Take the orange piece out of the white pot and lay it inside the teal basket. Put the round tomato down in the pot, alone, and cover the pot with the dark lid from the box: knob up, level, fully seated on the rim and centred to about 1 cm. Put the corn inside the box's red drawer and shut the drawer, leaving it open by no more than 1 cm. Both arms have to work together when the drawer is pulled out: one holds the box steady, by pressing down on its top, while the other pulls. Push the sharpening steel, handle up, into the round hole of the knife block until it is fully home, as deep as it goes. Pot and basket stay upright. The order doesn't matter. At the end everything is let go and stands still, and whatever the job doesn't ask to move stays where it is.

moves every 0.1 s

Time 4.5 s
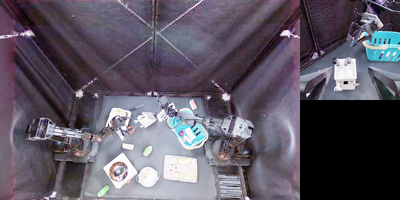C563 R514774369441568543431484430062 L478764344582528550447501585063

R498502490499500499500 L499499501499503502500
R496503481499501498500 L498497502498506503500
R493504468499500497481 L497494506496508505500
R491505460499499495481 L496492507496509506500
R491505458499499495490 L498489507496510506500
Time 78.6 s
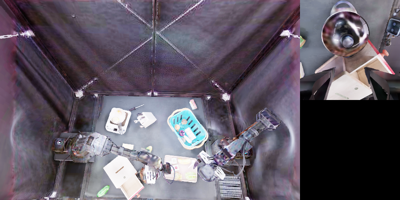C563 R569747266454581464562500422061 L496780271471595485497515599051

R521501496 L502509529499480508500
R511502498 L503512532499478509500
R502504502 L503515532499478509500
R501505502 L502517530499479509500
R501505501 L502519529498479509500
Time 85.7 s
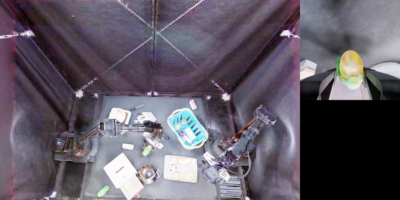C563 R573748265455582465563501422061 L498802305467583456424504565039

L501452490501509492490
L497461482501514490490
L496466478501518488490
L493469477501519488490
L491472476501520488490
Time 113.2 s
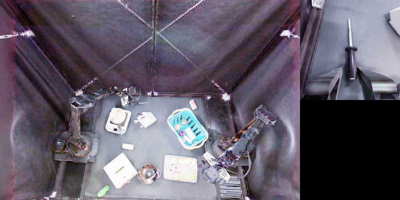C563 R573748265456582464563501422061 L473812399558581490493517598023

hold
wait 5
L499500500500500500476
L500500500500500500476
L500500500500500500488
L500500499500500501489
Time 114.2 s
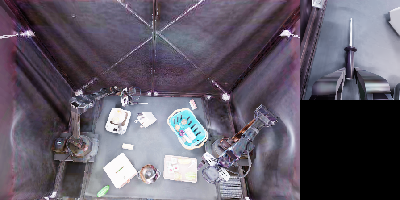C563 R573748265456582464563501422061 L473811399558581490494517598012

L500500499500500501489
hold
hold
hold
hold
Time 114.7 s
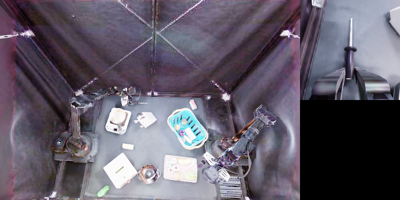C563 R573748265456582464563501422061 L473811399558581490493517598012

L500490500
L501480500
L501465499500500500490
L502455498499499500490
L504449488497495503490
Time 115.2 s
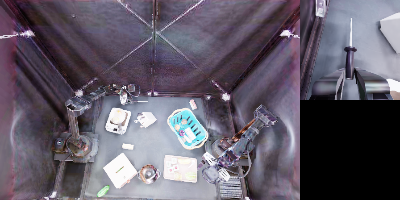C563 R573748265456582464563501422061 L472800398557582490490520597012

L506448477495492506490
L508448468494491508490
L507449464493491509490
L505450464492490510490
L505449465492490510490
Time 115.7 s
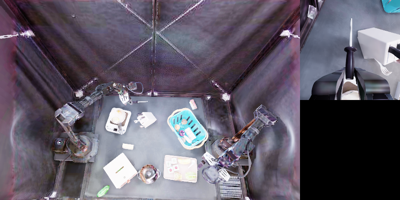C563 R573748265456582464563501422061 L474777383547587488469530590012

L506451465492490509490
L506451466492489509490
L506456465492489510490
L507459464492489510490
L507464463491489510490
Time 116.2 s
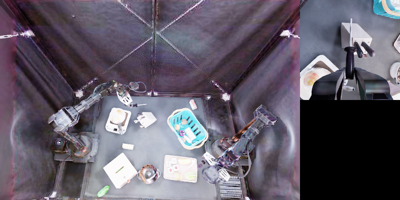C563 R573748265456582464563501422061 L475758366536592482446536576012

L507467463491489510490
L506472464491489510490
L507476464492489509490
L506485476494493506490
L506487475494492507490
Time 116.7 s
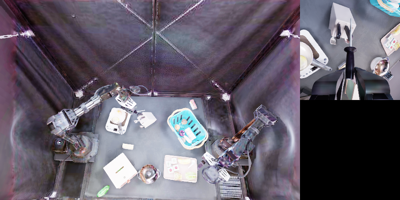C563 R573748265456582464563501422061 L476748351527593475429537560012

L506488470492489509490
L506492476494493506490
L507492474494493506490
L507491470492490508490
L506494476494493506490
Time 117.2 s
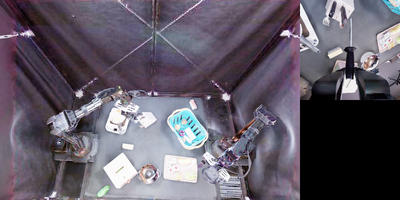C563 R573748265456582464563501422061 L477744339520593468416533542012

L506494476495495505490
L506495478494493505490
L506494477494493506490
L506496483496496504490
L506502488497497503490
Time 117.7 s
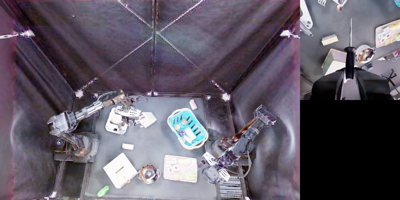C563 R573748265456582464563501422061 L478741330516591462410529531012

L505507491498497502490
L505509492498498502490
L504510492498498502490
L503511495
L502512497
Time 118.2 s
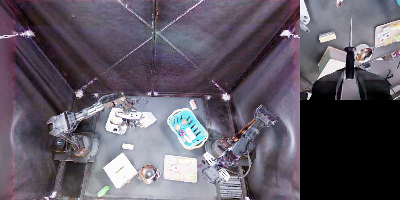C563 R573748265456582464563501422061 L479744327517591461408529527012

L502513499
L502512499
L502509499
L502506499
L502505499
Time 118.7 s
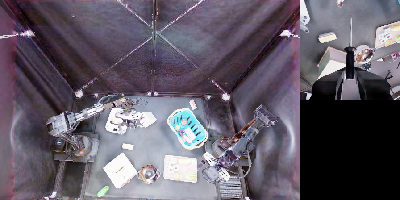C563 R573748265456582464563501422061 L479746327517591461408528526012

L502505499
L502505500
L502504500
L502504501
L501502501
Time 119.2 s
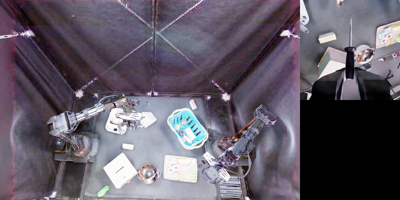C563 R573748265455582464563501422061 L479747326516591461408528527012

L501501501
hold
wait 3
L502501507
L504502514
L507505525500499501490
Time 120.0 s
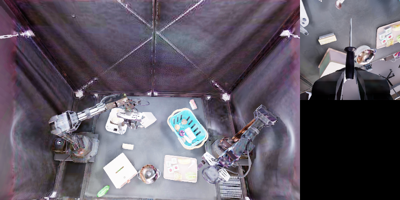C563 R573748265455582464563501422061 L480748329515590460408528528012

L509507531
L507506526
L507508518
L507510513
L506509511
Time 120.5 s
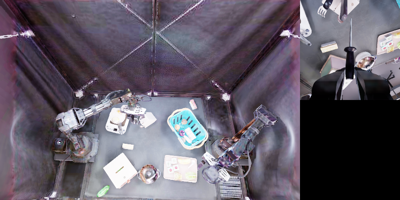C563 R573748265455582464563501422061 L483752337514591460408526528012

L505507510
L505507509
L505506508
L504505506
L503505506
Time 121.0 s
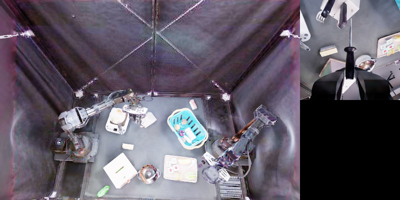C563 R573748265455582464563501422061 L485756339514591460408526528012

L503505506
L502504506
L501503505
L501503505
L500501504
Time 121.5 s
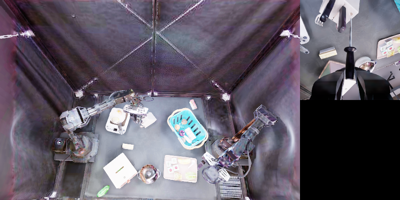C563 R573748265455582464563501422061 L487758340514591460408526528012

L500500504
L499500503
L499499503
L499498503
L499498503
L499499502
L499499501
hold
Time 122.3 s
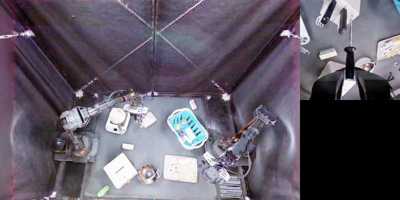C563 R573748265455582464563501422061 L487758341515591460407527527012

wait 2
L500499500
L500500501
L501501502
L502502503
L502504504
L503507504
L504508504
L504509504
L503508503
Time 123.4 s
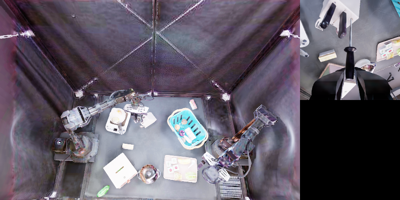C563 R573748265455582464563501423061 L488760342515591461408527527012

L503506503
L502505502
L501504502
L501503502
L501503502
L501503501
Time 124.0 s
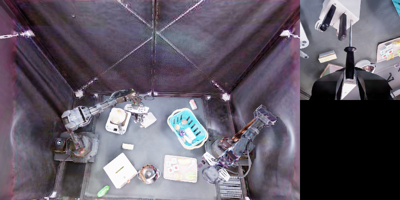C563 R573748265455582464563501423061 L488761342515591460408527527012

L501502501
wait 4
L502502500
L502504501
L504508504
L506511504499500500490
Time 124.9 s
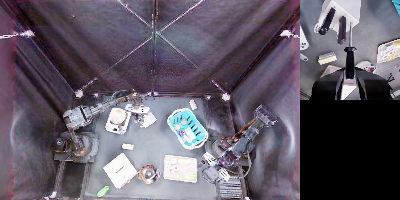C563 R573748265455582464563501423061 L489763343514591460408527527012

L506513506498501500490
L505511507
L503507505499501499490
L502506504498501499490
L502506504
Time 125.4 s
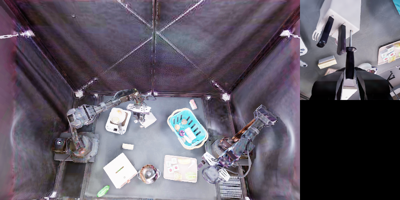C563 R573748265455582464563501423061 L491767345514590458408528529012

L503506504498501499490
L502505503
L503505504
L503505503499500499490
L502504502
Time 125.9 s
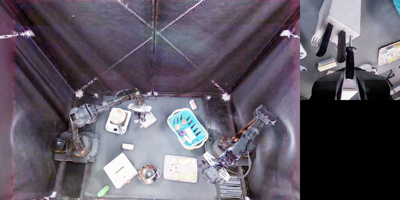C563 R573748265455582464563501423061 L492770347514589456409529529012

L501502501
hold
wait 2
L500499500500500499514
L500500500500500500513
L499500499500500500510
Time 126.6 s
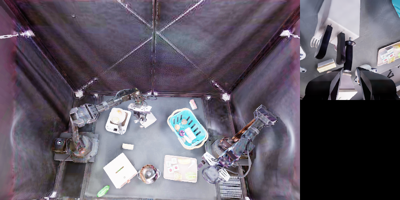C563 R573748265455582464563501423061 L492770347515589456409530529022

hold
hold
hold
L497495499
L495489499
